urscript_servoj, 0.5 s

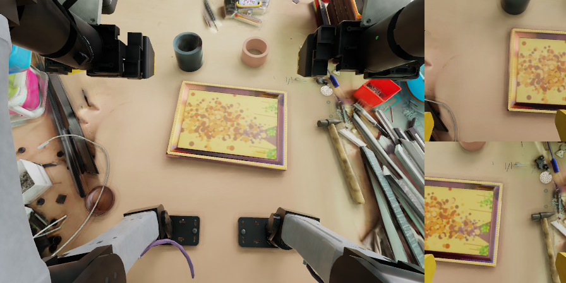R joints -12 78 97 -83 -6 -10, 278 -192 294, 45 1 -89, -1 -100 -1, 93. L joints 12 77 97 -84 6 12, 274 187 297, 45 -2 -89, -4 -100 0, 93. Camera 34 13 570, 35 2 -94, 2 -100 -1
servoj([-0.2051, 1.3573, 1.6931, -1.4501, -0.0997, -0.1765]) # right
rq_move(0) # right
servoj([0.2055, 1.3413, 1.6912, -1.4585, 0.1102, 0.2135]) # left
rq_move(0) # left

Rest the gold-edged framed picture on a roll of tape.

servoj([-0.2059, 1.2589, 1.4811, -1.3750, -0.1111, -0.2223]) # right
servoj([0.2343, 1.4268, 1.6538, -1.4125, 0.2253, 0.5019]) # left
